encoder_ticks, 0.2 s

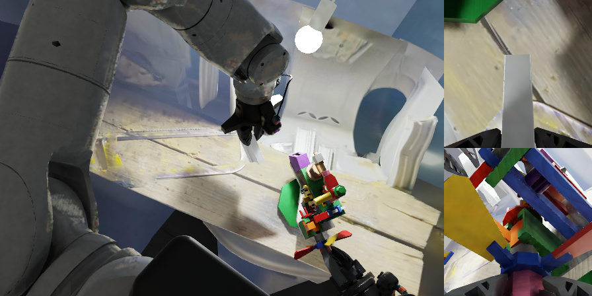R joints -80 -43 20 -60 83 -20 59, 265 -132 98, 36 92 -18, 60 -37 -70, 22. L joints -13 -69 67 -85 -53 -2 -37, 366 151 163, -20 -19 -96, -92 37 12, 17. Camera 78 26 972, 27 19 -94, 59 -81 0
1143,1560,2271,1362,2997,1823,2718,22,1897,1268,2805,1086,1441,2023,1622,17

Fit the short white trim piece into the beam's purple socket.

1155,1553,2270,1385,2992,1827,2738,0,1981,1235,2761,1278,1444,1883,1562,0
